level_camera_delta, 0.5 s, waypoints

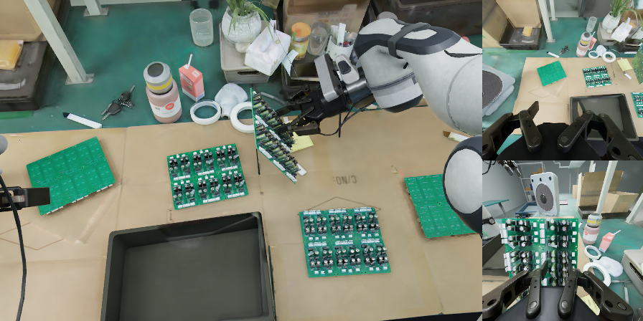R 98 757 551, -86 51 -7, -7 3 100, 48. L -371 567 254, -3 89 46, 100 -1 9, 88. Camera 948, 0 87 50, 100 0 0

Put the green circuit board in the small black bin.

R390465447500502544460
